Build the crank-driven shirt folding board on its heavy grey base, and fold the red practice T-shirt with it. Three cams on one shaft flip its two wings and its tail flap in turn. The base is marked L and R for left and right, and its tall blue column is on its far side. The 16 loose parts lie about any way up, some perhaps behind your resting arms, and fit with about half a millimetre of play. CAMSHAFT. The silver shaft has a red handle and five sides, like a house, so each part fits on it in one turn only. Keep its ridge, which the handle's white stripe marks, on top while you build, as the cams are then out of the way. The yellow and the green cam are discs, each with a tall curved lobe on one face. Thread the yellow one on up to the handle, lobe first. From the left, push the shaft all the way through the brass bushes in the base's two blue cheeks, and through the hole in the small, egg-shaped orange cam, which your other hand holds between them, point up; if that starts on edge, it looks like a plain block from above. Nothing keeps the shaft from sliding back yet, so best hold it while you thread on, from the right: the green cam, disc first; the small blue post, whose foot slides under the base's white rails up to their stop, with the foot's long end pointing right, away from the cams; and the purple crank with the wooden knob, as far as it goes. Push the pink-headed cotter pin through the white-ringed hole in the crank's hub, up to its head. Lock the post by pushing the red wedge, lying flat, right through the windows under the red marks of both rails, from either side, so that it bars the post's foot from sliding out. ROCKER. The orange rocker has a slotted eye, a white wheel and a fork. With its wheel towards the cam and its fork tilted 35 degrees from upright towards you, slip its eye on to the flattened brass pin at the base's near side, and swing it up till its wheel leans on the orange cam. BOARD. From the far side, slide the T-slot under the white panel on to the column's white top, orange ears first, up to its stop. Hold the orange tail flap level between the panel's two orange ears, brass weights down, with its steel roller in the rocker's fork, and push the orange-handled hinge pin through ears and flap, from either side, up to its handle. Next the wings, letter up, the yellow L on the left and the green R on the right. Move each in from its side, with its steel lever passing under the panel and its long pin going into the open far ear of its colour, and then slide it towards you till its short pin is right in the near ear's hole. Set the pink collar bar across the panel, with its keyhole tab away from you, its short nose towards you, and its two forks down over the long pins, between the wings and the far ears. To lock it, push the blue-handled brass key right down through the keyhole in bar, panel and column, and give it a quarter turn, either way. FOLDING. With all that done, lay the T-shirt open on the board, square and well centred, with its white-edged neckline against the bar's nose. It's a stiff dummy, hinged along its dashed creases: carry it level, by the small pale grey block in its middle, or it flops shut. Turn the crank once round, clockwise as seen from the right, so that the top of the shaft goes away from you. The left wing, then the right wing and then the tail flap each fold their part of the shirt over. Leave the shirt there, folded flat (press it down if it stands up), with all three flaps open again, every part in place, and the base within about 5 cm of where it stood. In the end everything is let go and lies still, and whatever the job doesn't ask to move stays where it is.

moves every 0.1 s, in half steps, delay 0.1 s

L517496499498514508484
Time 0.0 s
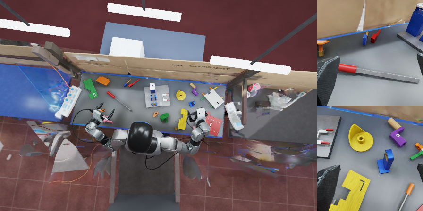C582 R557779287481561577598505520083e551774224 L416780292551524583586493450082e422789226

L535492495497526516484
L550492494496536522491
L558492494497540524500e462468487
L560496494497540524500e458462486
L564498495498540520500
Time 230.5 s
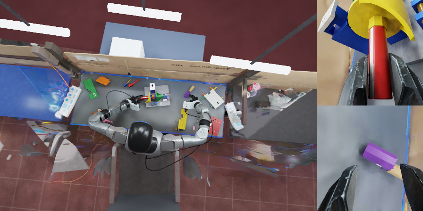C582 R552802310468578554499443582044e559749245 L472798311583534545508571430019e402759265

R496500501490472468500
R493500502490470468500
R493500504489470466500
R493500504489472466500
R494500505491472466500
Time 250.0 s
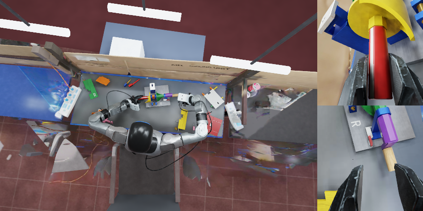C582 R534784302439577519519491598032e558739248 L472798311583534545508571430019e402759265

R517502461501508519500
R525508451501514519500
R538516434498518520500
R532516432501522525500
R531518434504528530500
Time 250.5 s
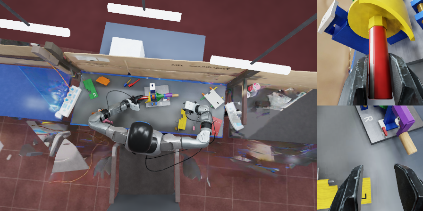C582 R541787288430566527532495595032e559737238 L472798311583534545508571430019e402759265

R524510459504524522500
R521508469507526519500
R527512464507532519500
R530520453506540523500
R529516456510542522500
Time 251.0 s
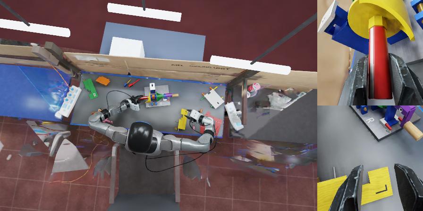C582 R544789280428553544550497586032e559737233 L472798311583534545508571430019e402759265

R531516457510546517500
R529520456508546515500
R526522453507546512500
R527524450505546510500
R529526444500548508500
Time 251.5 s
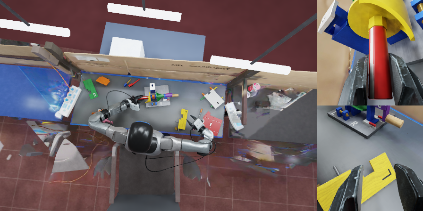C582 R550792273442540571576497565032e560740229 L472798311583534545508571430019e402759265

R529528442498548508500
R528530439494548505500
R529534435493548504500e494522457
R526538431487546502500e492518454
R521536433487544501500
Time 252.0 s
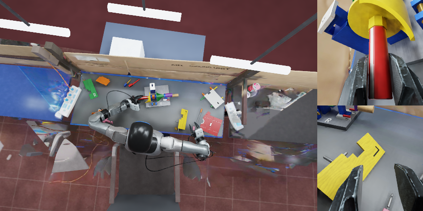C582 R557798261474538589596500528032e559745223 L472798311583534545508571430019e402759265

R520532445490538499500
R512538435483534501500
R511538439481528501500
R505532447483520501500
R501530452483516501500
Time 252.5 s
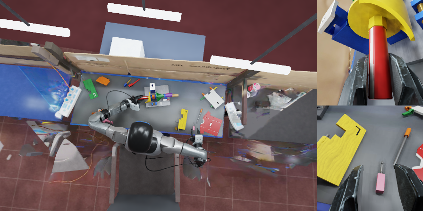C582 R561802255494541591600500507032e558748217 L472798311583534545508571430019e402759265

R499528454482514503500e490496470
R494528455482510503500e488494469
R496524463485508502500
R495520474489506503500
R494524463484508504500
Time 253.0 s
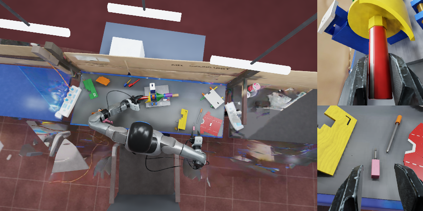C582 R563805252502544590600499499032e556748213 L472798311583534545508571430019e402759265

R494526457484510506500
R491524460484506506500
R490520464486504504500e492494479
R491518466486502504500e493492481
R490516470486500504500
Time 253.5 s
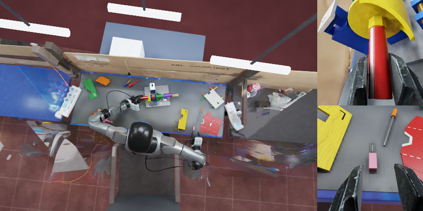C582 R564806249507546588600498493032e556749212 L472798311583534545508571430019e402759265

R488512478488498505500
R489514472488500505500
R489514472488500505500
R490514470488500505500
R490514470488500505500
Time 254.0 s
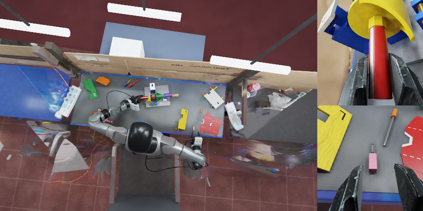C582 R563806250505546589600499495032e555748211 L472798311583534545508571430019e402759265

R490514470489500503500
R492514469489502503500
R492514471489502503500
R492514471488502505500
R490514470488500505500
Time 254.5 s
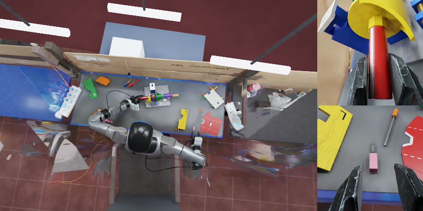C582 R563806250506546589600499494032e555748211 L472798311583534545508571430019e402759265

R490514470488500505500
R492514471487502502500
R492514471489502503500
R490514470488500505500
R488514469488500505500
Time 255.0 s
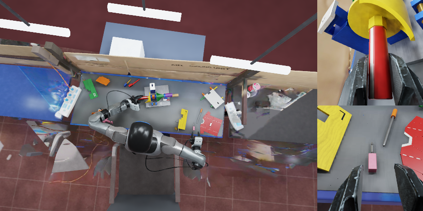C582 R563806250505546589600499495032e555748211 L472798311583534545508571430019e402759265

R490514470488500505500
R492514471489502503500
R492514471488502505500
R492514471489502503500
R490514470488500505500
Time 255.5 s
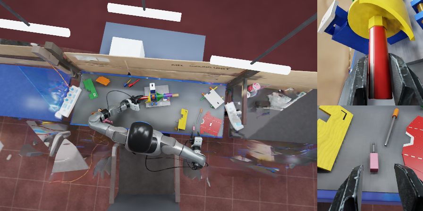C582 R563806250505546589600499495032e555748211 L472798311583534545508571430019e402759265

R490514470488500505500
R490514470488500505500
R494514471487502502500
R492514471489502503500
R490514470488502505500
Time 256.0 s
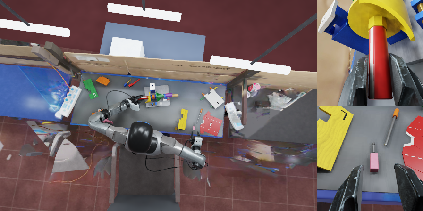C582 R564806250506546589600499494032e555748211 L472798311583534545508571430019e402759265

R488514469488500505500
R490514470488500505500
R490514470488500505500
R487520459482502505500
R486528448477504506500
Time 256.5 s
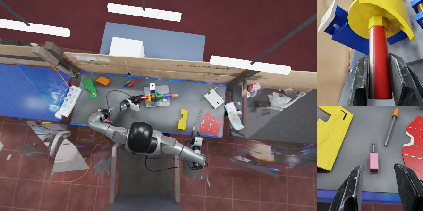C582 R563807250506546588600499494032e555748211 L472798311583534545508571430019e402759265

R485528452477502506500
R484524460481500507500
R487522467484500506500
R487520471486500504500e492494483
R489518474488500505500e492494483
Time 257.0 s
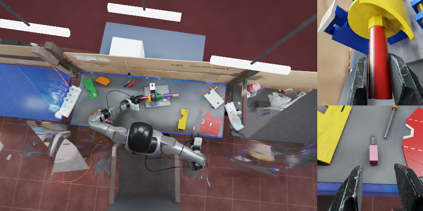C582 R563809248506550586600499493032e555748211 L472798311583534545508571430019e402759265

R488516478488500505500
R488516484491498504500
R488518484490498505500
R491518487493500504500
R492520485491500504500
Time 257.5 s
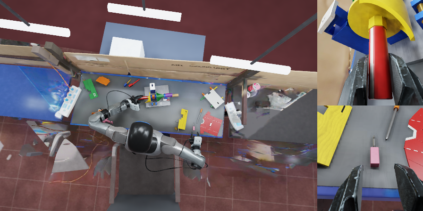C582 R563809251505549587600500495032e555748210 L472798311583534545508571430019e402759265

R494518486491500504500
R494518484491500504500
R493518479489500503500e494498486
R495516480489502501500e492498485
R493516481491500502500
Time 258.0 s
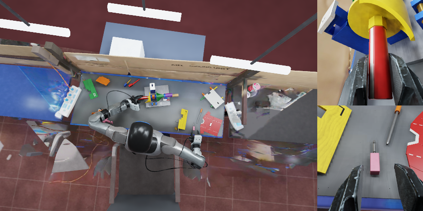C582 R564810253506548587600499494032e555749210 L472798311583534545508571430019e402759265

R487514486493498504500
R490516483493500504500
R491514481491500504500
R492512479493500504500
R490514476491500504500
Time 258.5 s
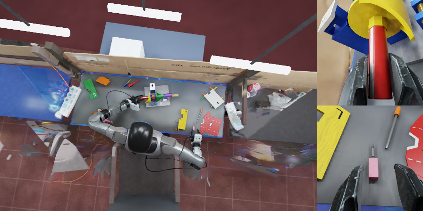C582 R564810255505546588600499495032e554750209 L472798311583534545508571430019e402759265

R493514475491500504500
R491514474491500504500
R491514473489500503500
R491514473489500503500
R491514474491500504500
R491514473491500504500
R491514473491500504500
R493514473489500503500
R491514474491502504500
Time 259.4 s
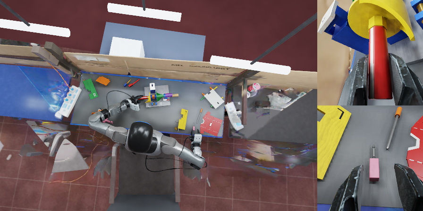C582 R563810255505546589600499495032e554750209 L472798311583534545508571430019e402759265

R491514474491502504500
R491514473491500504500
R489514474489500503500
R491514474491500504500
R489514474490500505500
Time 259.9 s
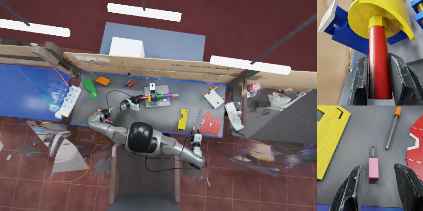C582 R564810255505546589600498495032e554750209 L472798311583534545508571430019e402759265

R489514472490500505500
R491514473489500503500
R493514473489502503500
R493514473489502503500
R491514473491500504500
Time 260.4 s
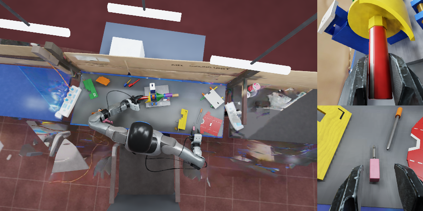C582 R563810255505546589600499495032e554750210 L472798311583534545508571430019e402759265

R491516473489500503500
R491514473489500503500
R491514473489500503500
R491514473490500505500
R491516473490500505500
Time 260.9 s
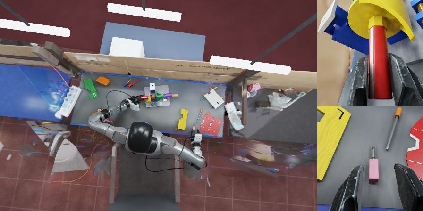C582 R563810255504546589600499496032e554750210 L472798311583534545508571430019e402759265

R491514473491502504500
R493518467487502502500
R488520463486502504500
R485522458484502506500
R484524454483502508500
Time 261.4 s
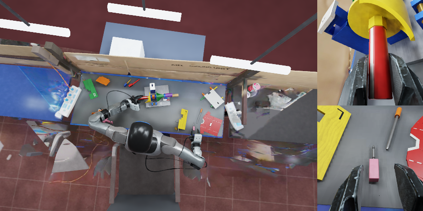C582 R564810255505546589600499495032e554750209 L472798311583534545508571430019e402759265

R485522458484500506500
R485522458484500506500
R486522456484500506500
R486520456484502506500
R488520461486502506500
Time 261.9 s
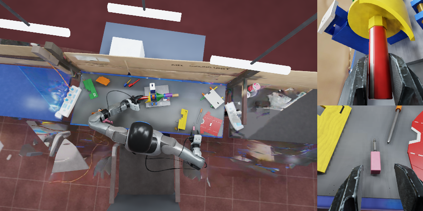C582 R563811253505549587600500495032e554750209 L472798311583534545508571430019e402759265

R487518465486502504500
R489516468486500504500
R487516467488500505500
R487516467488500507500
R489516468488500505500
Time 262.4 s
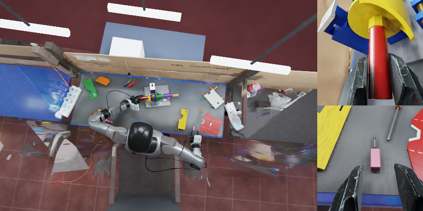C582 R563811252505549587600500495032e554749209 L472798311583534545508571430019e402759265

R489516468488500505500
R490516468486502504500
R490516468486502504500
R489516468488502505500
R489516468488500505500
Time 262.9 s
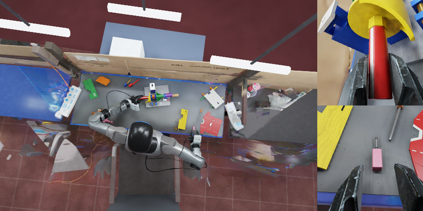C582 R562811252504549587600500495032e554749209 L472798311583534545508571430019e402759265

R489516468488500505500
R490516468488500505500
R490516468489502503500
R493516467487502502500
R490514468489502503500
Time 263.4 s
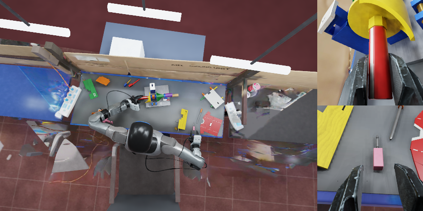C582 R563811252505549587600500495032e554750209 L472798311583534545508571430019e402759265

R489514468488500505500
R489516468488500505500
R489516468488500505500
R489516468488500505500
R488514469488500505500
R490514468488502505500
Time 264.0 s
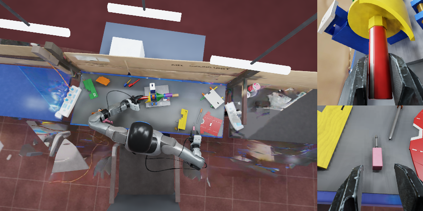C582 R562811252504549587600500495032e554750209 L472798311583534545508571430019e402759265

R490514468489502503500
R490516468489502503500
R489516468488500505500
R488514469488500505500
R490514468488500505500
R490514468488500505500
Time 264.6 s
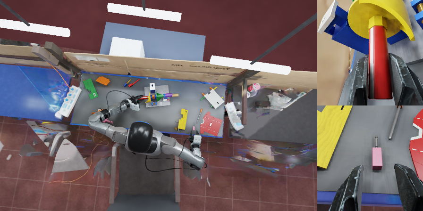C582 R562811252504549587600500495032e554750209 L472798311583534545508571430019e402759265

R488520476486502504500
R491524481487502502500
R487526480486500504500
R487524480488500505500
R487524480488500505500
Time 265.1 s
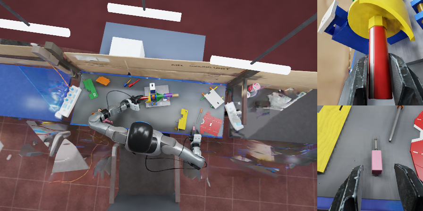C582 R563812254504550587600500495032e554750210 L472798311583534545508571430019e402759265

R488524482488500505500
R488522478488500505500
R488522476488502505500
R488522478488502505500
R488520476488500505468
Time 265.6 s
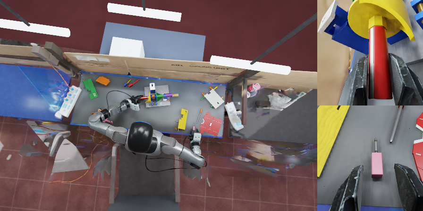C582 R563814256505550586600500494032e555751210 L472798311583534545508571430019e402759265

R487518473488500505468
R487518471488500505482
R487516471488500505490
R487516471488500505490
R487516471488500505490
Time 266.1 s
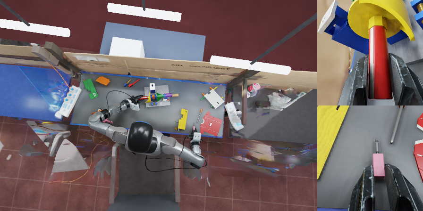C582 R563814256505550586600500494011e555751210 L472798311583534545508571430019e402759265

R488516469489500503490
R488516469489500503490
R488516469489498503490
R488516469488498505490
R488516469488500505490
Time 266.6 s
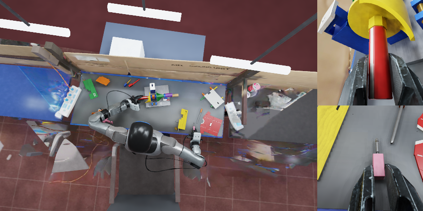C582 R563814257505550586600500494011e555751210 L472798311583534545508571430019e402759265

R490516470488500505490
R490516470489500503490
R490516470489500503490
R490518470489500503490
R490516470488500505490
R490516470488500505490
R490516470488500505490
R490516470489500503490
R490518468489500503490
R490518470489500503490
R490516470488500505490
R490516470488500505490
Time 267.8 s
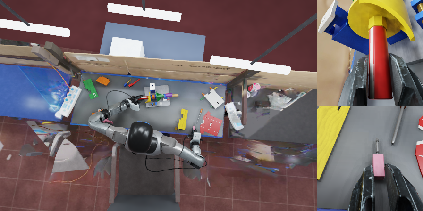C582 R563814257504550587600500495011e555751210 L472798311583534545508571430019e402759265

R490516470488500505490
R490516468489502503490
R490516468489502503490
R490516470489500503490
R488516469488500505490
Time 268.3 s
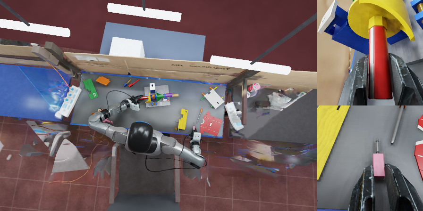C582 R563814257505550586600500495011e555749211 L472798311583534545508571430019e402759265

R488518469488500505490
R488518469488500505490
R488516469488500505490
R489494468488500505490
R489470468489500503490
R481452501504504509490
R476444541523508513490
R468448560531512521490
